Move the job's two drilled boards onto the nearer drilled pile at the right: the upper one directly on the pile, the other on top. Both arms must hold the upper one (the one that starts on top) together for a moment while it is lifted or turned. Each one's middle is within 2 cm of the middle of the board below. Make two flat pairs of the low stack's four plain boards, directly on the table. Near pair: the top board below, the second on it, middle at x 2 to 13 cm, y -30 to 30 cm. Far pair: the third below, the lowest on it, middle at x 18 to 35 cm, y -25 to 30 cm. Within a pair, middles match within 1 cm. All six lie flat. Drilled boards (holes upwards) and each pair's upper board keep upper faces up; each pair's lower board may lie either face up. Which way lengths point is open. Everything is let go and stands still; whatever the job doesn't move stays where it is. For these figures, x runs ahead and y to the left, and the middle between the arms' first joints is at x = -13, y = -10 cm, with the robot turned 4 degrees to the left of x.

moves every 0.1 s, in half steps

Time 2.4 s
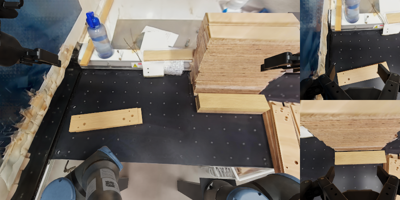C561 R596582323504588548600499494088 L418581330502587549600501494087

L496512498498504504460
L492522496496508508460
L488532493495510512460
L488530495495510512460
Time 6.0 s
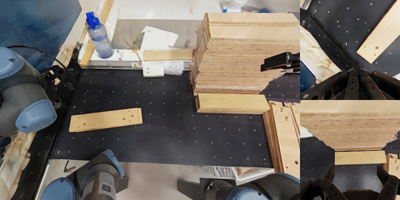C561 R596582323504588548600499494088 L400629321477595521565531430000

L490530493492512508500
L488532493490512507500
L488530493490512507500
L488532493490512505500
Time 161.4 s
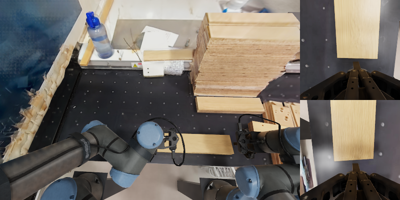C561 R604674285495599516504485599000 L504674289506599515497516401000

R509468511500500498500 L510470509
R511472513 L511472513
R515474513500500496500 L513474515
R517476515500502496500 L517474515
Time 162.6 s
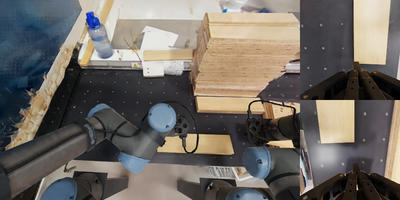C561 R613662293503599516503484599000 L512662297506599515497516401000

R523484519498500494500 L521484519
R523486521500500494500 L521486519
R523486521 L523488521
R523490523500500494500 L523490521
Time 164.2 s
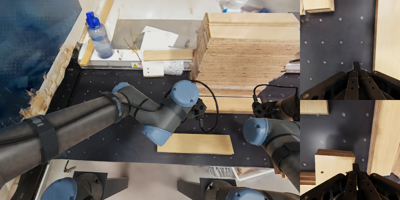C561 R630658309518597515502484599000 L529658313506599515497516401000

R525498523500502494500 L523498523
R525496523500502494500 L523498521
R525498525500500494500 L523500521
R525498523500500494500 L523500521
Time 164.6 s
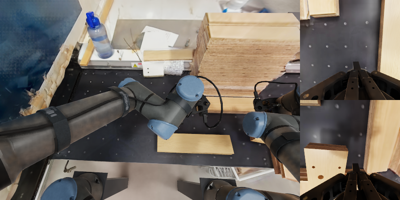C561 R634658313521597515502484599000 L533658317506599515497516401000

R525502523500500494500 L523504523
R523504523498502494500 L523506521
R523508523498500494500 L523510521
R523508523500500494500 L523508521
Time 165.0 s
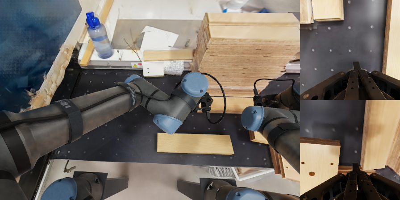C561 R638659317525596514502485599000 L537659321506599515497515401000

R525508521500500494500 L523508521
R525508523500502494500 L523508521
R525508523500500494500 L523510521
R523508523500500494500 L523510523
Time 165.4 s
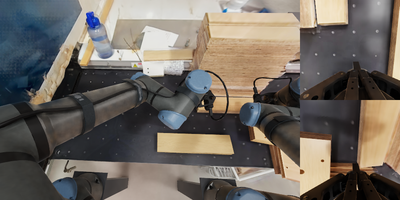C561 R643661321528595515501484599000 L541661325506599515497515401000

R523508521500500494500 L523510521
R523508523500502494500 L523508521
R525510523500500494500 L523510521
R523508523500500494500 L523508523
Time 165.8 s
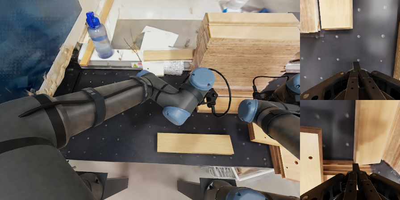C561 R647662325532594514501484599000 L545663329506599515497516401000

R523508521500500494500 L523510521
R523508521500502494500 L523508521
R525510523500500494500 L521510521
R525510523500500494500 L523510521
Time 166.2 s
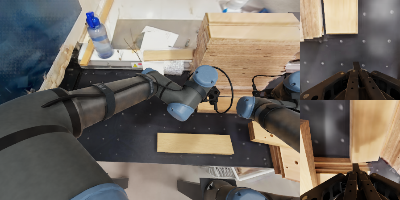C561 R651664329535593514501484599000 L549664333506599515497516401000

R523508523500500494500 L521510519
R521508519498502494500 L521510519
R515504515 L513506513
R515504513500500496500 L513506513
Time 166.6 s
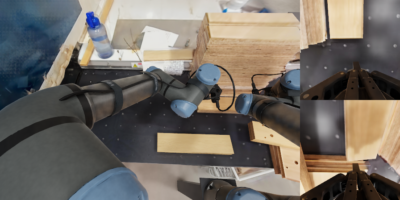C561 R654665332538591514501485599000 L552666336506599515497516401000

R515504513 L513504511
R515506515500500496500 L515506515
R513504515 L513506511
R511504513500500496500 L511506511
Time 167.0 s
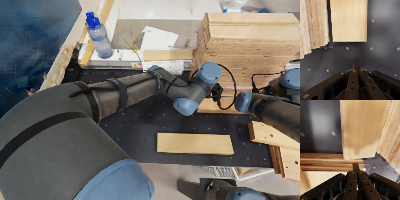C561 R656666335540591514500485599000 L555667339506599515497516401000

R508502508 L508502506
R508502506 L506502506
R508504506500500498500 L508502506
R509504511 L510504509
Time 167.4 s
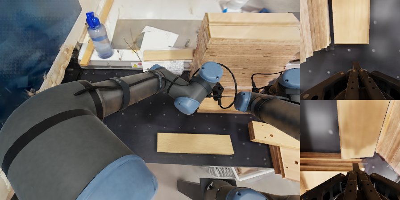C561 R658667336541590514500485599000 L556668340506599515497516401000

R510502509 L508504506
R508502508500500498500 L506504506
R508502506 L506502506
R508502508 L508502506
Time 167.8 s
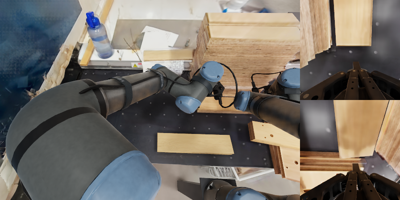C561 R659668337542590514500485599000 L557668341506599515497516401000

R506500508500500498500 L506502504
R506500506 L506502504
R506500504 L504500502
R504502506 L504502502
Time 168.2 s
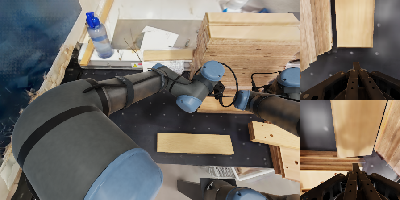C561 R660668338542590514500485599000 L558669342506599515497516401000

R504502504
R504500504500502498500 L504502502
R504500504 L504500504
R504500504 L506500504
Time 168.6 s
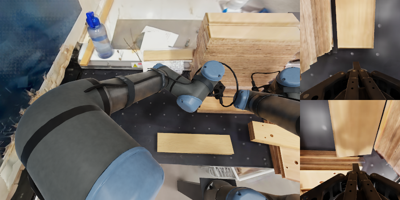C561 R661668338543589513501485599000 L558669342506599515497516401000

R504502506 L504502504
R504500506 L504502504
R506502506 L504502502
R504502504500500498500 L504500504
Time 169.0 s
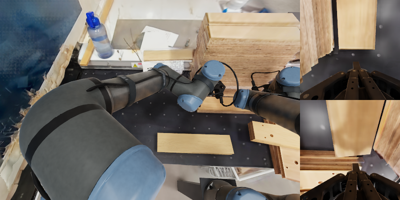C561 R661669339543589513501485599000 L559669343506599515497516401000

R504502504 L504500502
hold
hold
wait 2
R502506502 L500508500
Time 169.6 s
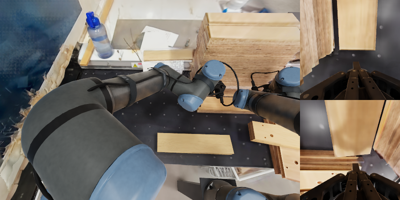C561 R662669339544589513501485599000 L559669343506599515497516401000

R504514502 L498514500
R504518500 L498518500
R504514498 L496514500
R502512498 L498514500
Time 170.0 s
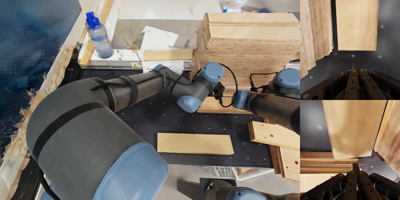C561 R662671340544589513500485599000 L559672343506599516497516401000

R502512498 L498514500
R502514498 L498516500
R504512498 L496514500
R502510498 L496512500
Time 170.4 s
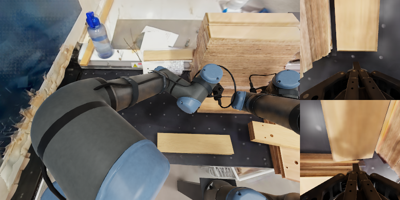C561 R663673340544589513501485599000 L559674343506599516497516401000

R502508498 L498510500
R502506498 L498508500
R502506498 L498508500
R502506498 L498508500
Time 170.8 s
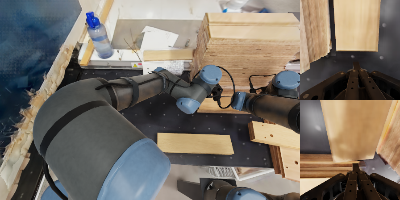C561 R663674340544589513501485599000 L559675343506599516497516401000

R500506498 L500510500
R500506498 L500508500
R500506498 L498508500
R502506498 L498506498
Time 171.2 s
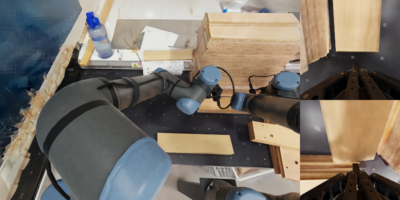C561 R663675340544589513501485599000 L559677343506599516497516401000

R502504498 L498508498
R502504498 L500508500
R500504498 L500508500
R500504498 L500506500
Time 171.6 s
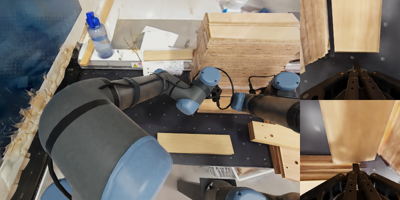C561 R663676340544589513501485599000 L559678343506599515497516401000

R500504498 L500504500
R502506498 L498506500
R502506498 L498506500
L498506498
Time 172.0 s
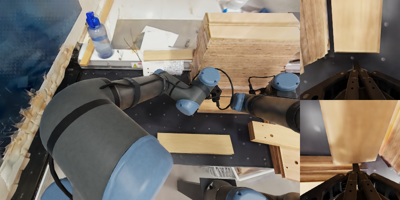C561 R663676340544589513501485599000 L559678343506599516497516401000

L498504500
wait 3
R496500500
R490500501
R486498501
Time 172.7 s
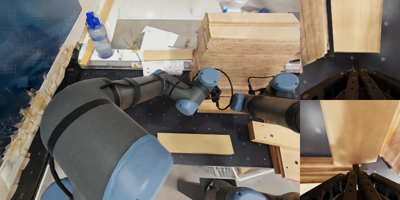C561 R662677339544589513501485599000 L559679343506599515497516401000

R486496501
R488496501
R486498501
R486498501
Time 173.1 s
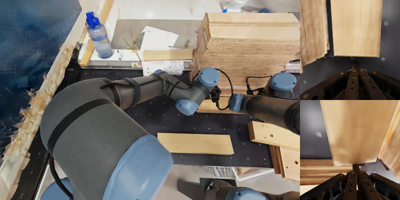C561 R660677340544589513501485599000 L559679343506599515497516401000

R486498501
R488498501
R486498501
R490498501
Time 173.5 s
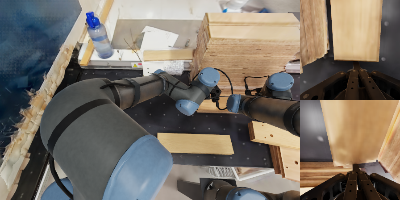C561 R658677340544589513501485599000 L559679343506599515497516401000

R498498502501498514500
R504500500500496528500
R504500500501498524500
R502502502501498524500
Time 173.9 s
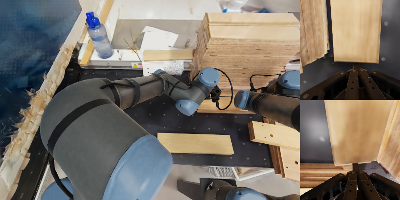C561 R658677340532594514501485599000 L559679343506599515497516401000

R502502502502498528500
R502504500502496538500
R500506500500498534500
R500506500501498526500
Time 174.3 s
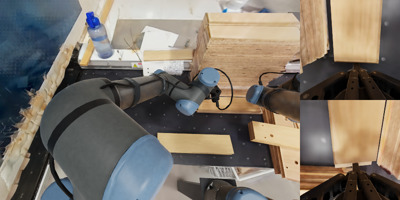C561 R658678340512598515503484599000 L559679343506599515497516401000

R500504502501498520500
R500504500501498518500
R500504502499498518500
R500506500501500520500
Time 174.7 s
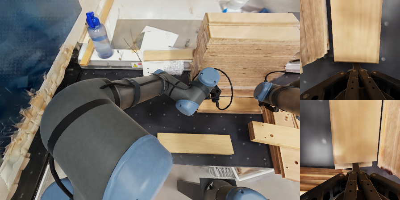C561 R658679340500599516503485599000 L559679343506599515497516401000

R500504502501500512500
R498502500500500506500 L502500498
L504500498
R496498502 L506500498
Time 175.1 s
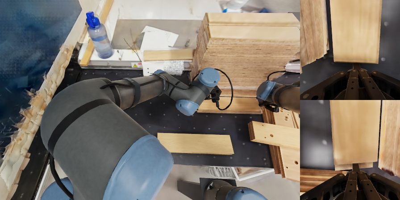C561 R658679340495599515504485599000 L559679343506599515497516401000

R496498502 L508498500
R494498502 L508498500
R496498502 L508498500
R496498502 L506498500
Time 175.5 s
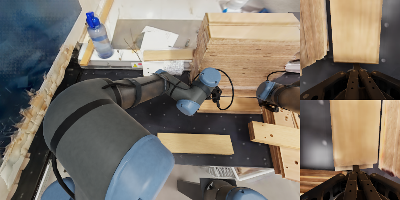C561 R658680340496599515504485599000 L560679343505599515497515401000

R496498502 L506498500
R496498502 L506498498
R496498502 L506498498
R496498502 L506496498
R496498502 L506496498
R496498502 L506496498
R496498502 L506496498
R496498502 L506496498
R496498502 L506496498
R496498502 L506496498
R496498502 L506496498
R496498502 L506496498
R494498502 L508496498
R492498502 L508496498
R492486502 L508486498
R492476504 L508474498
R492468504 L508464500
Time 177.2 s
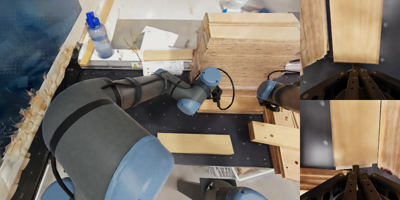C561 R658677339496599515504485599000 L559678343504599515497515401000

R494468504 L510460501
R494478504 L510470501
R494488504 L510480501
R494498504 L510490501
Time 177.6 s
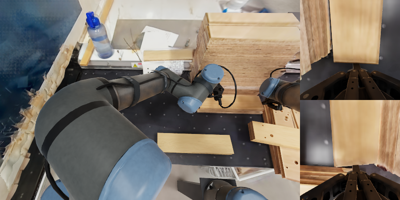C561 R658674340496599515504485599000 L560675343504599515497515401000

R492498502 L510490501
R494498502 L510490501
R494498502 L510490501
R494498502 L510490499
R492498502 L510490499
R492498502 L510490499
R494498504 L510490499
R494498504 L510490499
R494498504 L510490499
R492500502 L508490500
R492500502 L508490500
R482500497 L498490496
R470498492 L486490491
R462498490 L479490487
R462496492 L479488489
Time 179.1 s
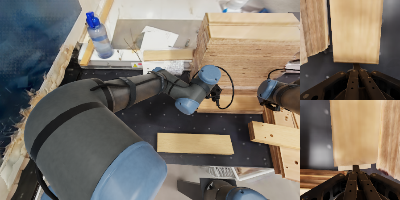C561 R654674338496599515504485599000 L556674342504599515497515401000

R462498492 L479488489
R462496490 L479488489
R462496490 L479490487
R462496490 L481490487
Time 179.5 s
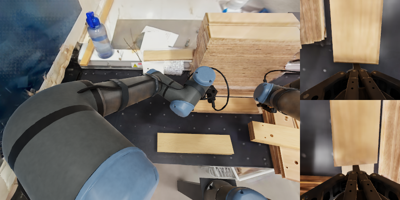C561 R648673336496599515504485599000 L550674340504599515497515401000

R462498492 L479490487
R462498490 L481490489
R462496490 L479490489
R462496490 L479490489
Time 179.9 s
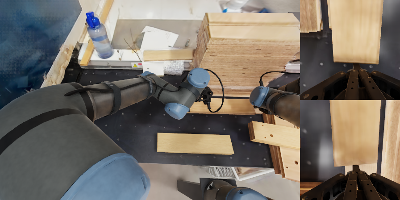C561 R643673334496599515504485599000 L545674338504599515497515401000

R462496492 L479490487
R462498490 L479490487
R462498490 L481490489
R462498490 L479490489
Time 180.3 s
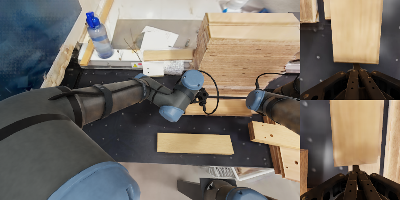C561 R637673331496599515504485599000 L539673335504599515497515401000

R462496492 L481490489
R462496490 L479490487502502498500
R462496490 L479490489
R462498490 L479490489
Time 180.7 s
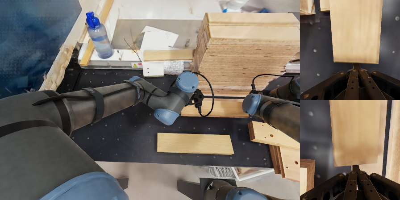C561 R632673329496599515504485599000 L534673333504599515497515401000

R462498492 L479492489
R462498490 L479492489
R462498490 L479492489
R462498490 L479492489
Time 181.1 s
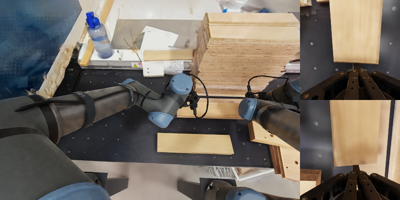C561 R627673327496599515504485599000 L528673331504599515497516401000

R462498490 L479492489
R462498490 L479492489
R462500490 L479494489
R464500492 L479494489
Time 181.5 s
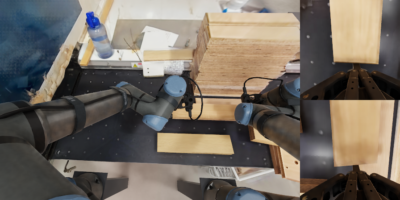C561 R621673325496599515504485599000 L523673329504599515497516401000

R464500490 L479496489
R464500490502500504500 L479496489
R462502490 L479496489
R462502492 L479496489
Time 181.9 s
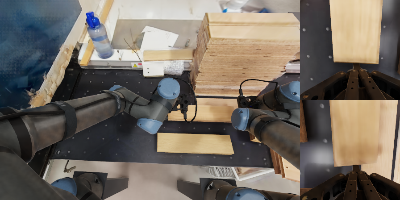C561 R616674323495599516505485599000 L518673327504599515497516401000

R462502492 L479498489
R462502490 L479498489
R462502490 L479498489
R462502490 L479496489
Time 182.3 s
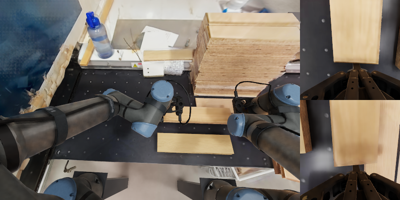C561 R610674321495599516505485599000 L512674324504599515497516401000

R464502490 L479498489
R462502490 L479498489
R464502490 L479498489
R464502492 L479498489
